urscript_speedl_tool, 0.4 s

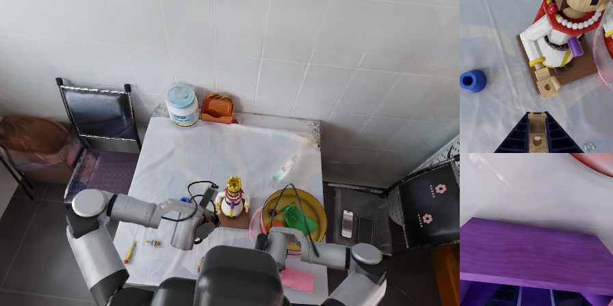R 175 1235 151, -1 100 -8, 100 1 -8, 28. L -52 1067 333, 19 88 43, 91 0 -42, 17. Camera 1264, 2 87 49, 100 -2 0

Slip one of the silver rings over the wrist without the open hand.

speedl(in_tool([0.001, 0.000, 0.019, 0.00, 0.00, 0.00]), a=5) # right
rq_move(187) # right
speedl(in_tool([0.000, 0.000, 0.000, 0.00, 0.00, 0.00]), a=5) # left
rq_move(255) # left
